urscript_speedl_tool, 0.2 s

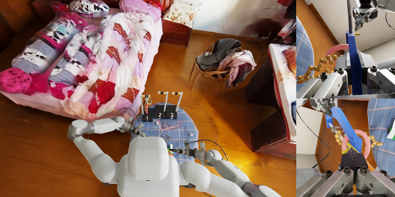R 148 1178 292, -87 43 23, 48 86 18, 0. L 7 1190 366, 86 10 -51, -10 -93 -36, 10. Camera 1442, -1 84 54, 100 1 0

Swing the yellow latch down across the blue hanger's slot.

speedl(in_tool([-0.054, -0.002, 0.009, 0.00, -0.01, 0.00]), a=5) # right
rq_move(255) # right
speedl(in_tool([0.001, 0.002, -0.001, 0.00, 0.00, 0.00]), a=5) # left
rq_move(255) # left
